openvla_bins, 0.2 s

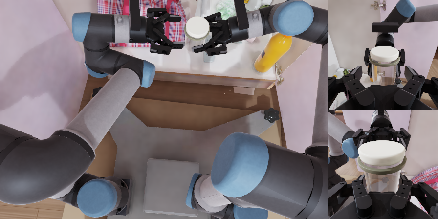R 98 -223 726, -94 16 31, -6 -95 32, 61. L 49 -233 685, 98 -3 22, 10 94 -31, 85. Camera 1042, 0 -32 -95

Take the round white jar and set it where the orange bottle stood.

128 128 128 128 128 128 62 139 128 130 128 128 128 255
